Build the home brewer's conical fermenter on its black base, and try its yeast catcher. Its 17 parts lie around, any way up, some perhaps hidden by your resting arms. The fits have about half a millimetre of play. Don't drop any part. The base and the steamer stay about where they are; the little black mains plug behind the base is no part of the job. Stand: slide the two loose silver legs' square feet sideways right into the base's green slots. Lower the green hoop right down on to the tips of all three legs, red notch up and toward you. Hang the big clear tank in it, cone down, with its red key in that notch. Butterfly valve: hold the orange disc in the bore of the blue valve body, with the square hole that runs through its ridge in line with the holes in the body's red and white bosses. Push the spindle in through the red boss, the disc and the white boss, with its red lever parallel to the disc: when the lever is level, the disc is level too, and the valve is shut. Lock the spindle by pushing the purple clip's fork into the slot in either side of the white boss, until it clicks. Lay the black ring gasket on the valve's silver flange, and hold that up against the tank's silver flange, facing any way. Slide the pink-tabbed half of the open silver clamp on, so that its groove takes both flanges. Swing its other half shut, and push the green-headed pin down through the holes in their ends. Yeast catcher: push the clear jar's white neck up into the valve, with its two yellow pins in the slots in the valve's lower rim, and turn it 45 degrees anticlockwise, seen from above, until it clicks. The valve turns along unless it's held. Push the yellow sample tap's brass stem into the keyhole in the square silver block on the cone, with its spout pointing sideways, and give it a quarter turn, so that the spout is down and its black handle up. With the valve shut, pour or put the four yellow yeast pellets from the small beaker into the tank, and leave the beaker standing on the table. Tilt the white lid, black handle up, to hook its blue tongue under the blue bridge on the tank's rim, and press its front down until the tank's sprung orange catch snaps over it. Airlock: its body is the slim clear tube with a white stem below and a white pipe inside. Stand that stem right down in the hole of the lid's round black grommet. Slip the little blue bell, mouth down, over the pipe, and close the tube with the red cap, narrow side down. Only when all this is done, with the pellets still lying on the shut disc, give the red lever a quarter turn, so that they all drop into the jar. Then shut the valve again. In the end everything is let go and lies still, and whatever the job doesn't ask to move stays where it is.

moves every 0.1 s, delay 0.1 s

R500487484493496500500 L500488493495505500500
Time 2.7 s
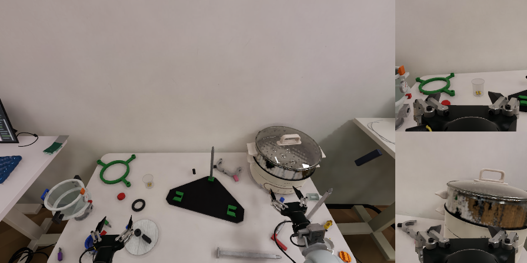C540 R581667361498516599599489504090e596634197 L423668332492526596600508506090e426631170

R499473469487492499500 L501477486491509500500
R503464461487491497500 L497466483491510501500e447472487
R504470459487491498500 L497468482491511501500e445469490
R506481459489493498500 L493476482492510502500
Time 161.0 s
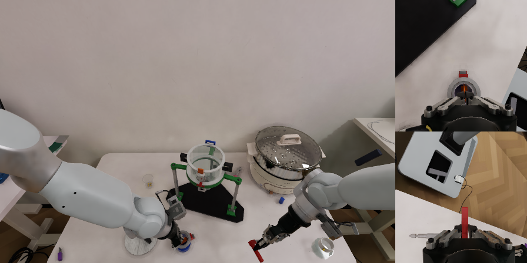C540 R538671301438575477430434473012e608536279 L481695320525596513547500412002e406553306

R485495484493506507490e499504503 L499503500
R478492481490509510490e499507504
R476494474487509511490
R476495475487509512490
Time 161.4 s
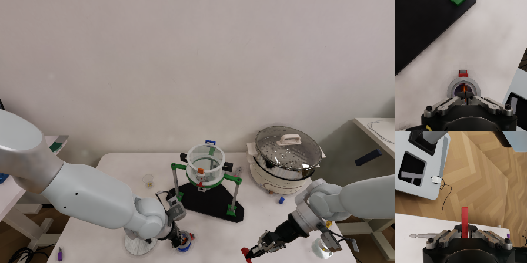C540 R530667294426563476437423489012e609540280 L481696320525596513547500412002e406554306

R475495477487510512490
R475495480487511511490
R474495484487510511490e499520508
R474495486487510511490e497521511
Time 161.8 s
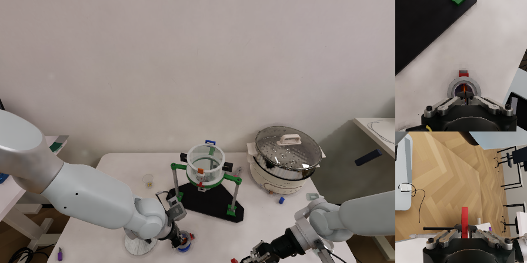C540 R519664287413545479452413512012e611548281 L481696320524596513547500412002e406554306

R475497490487510511490
R475497493487510511490
R476497497487510510490
R478497499487511510490
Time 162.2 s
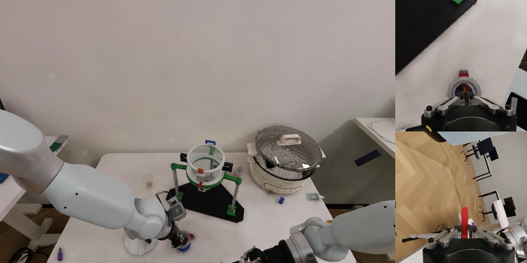C540 R509662286405528486469411534012e611557284 L481696320524596513547500412002e406554306

R480497502487511510490
R483499503487510509490e493525509
R485499504487510509490e492524509
R487499504487511509490
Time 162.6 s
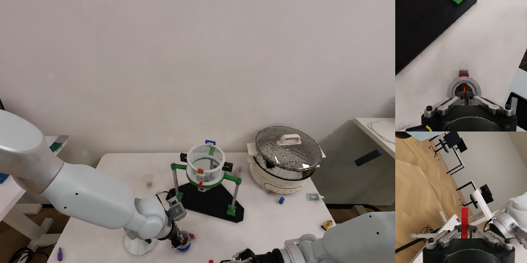C540 R502659289401511500491417555012e610568286 L481696320524596513547500412002e406554306

R489500505487511509490
R491500506487511510490
R493501508487511509490
R494502507487512509490
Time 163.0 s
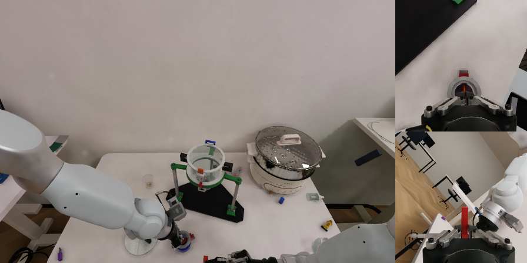C540 R499658292401500514510426567012e609576286 L481696320524596513547500412003e406554306

R496501510487512509490
R497503510487512509490e497523498
R499504515488512508490
R501505516487512508490
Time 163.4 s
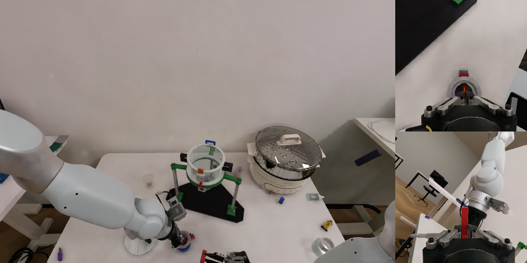C540 R498659297406491533532442575012e608585285 L481696320524596513547500412003e406554306

R504506521488512508490
R505508524488513508490e506522486
R507511529488513508490e508522483
R512512532488514508490
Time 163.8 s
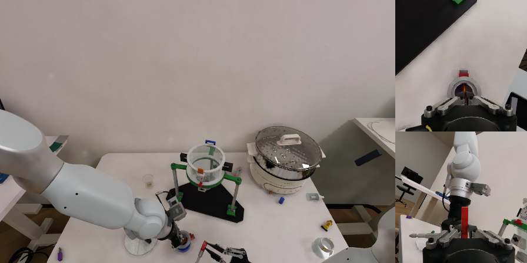C540 R501661308415488551551460576012e608592282 L481696320524596513547500412003e406554306

R509509520494508504490
R506510518495507503490e503512490
R509513527492510505490e507517483
R510512524493510504490
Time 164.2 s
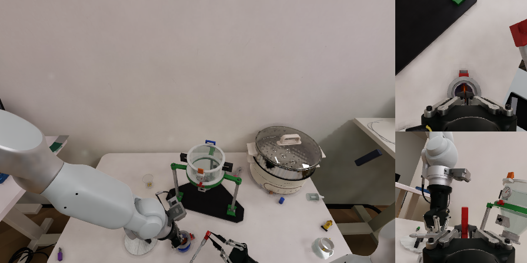C540 R504665318423489563564472572012e610599276 L481696320524596513547500412003e406554306

R512515523493510504490
R512519526492511505490e519535445
R518518525493512505490
R516522521492512504490
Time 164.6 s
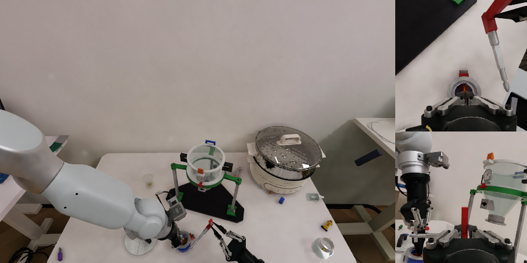C540 R508671327433491574574483565012e614608263 L481696320524596513547500412003e406554306

R513525524491513504490
R506519519493509504490
R503519517494508504490e491520490
R506523517493510504490
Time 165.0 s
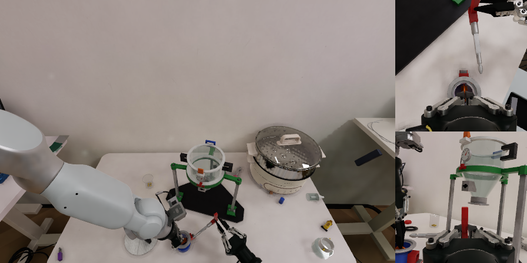C540 R513679336445497584584494554012e612615259 L481696320524596513547500412003e406554306

R505523514494509504490
R500513507497504502490
R500512503
R500514501e495514486
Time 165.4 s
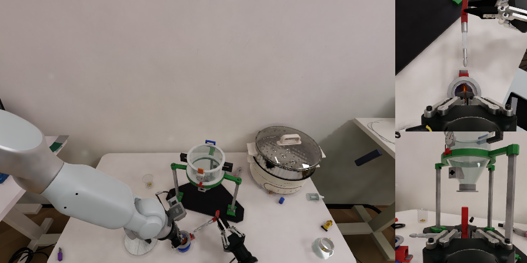C540 R514685339452500587587499548012e609621255 L481696320524596513547500412003e406554306

R501516501
R501514500
R500511500499501501490
R500509500
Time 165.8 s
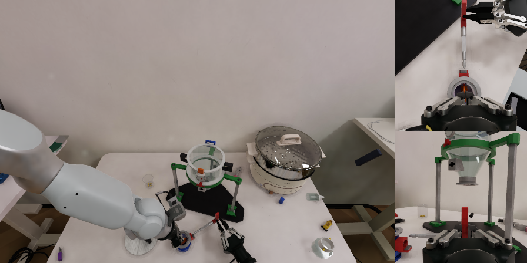C540 R514690339452500588588499548012e608625251 L481696320524596513547500412003e406554306

R500509500
R500509500
R500508500
R500505500
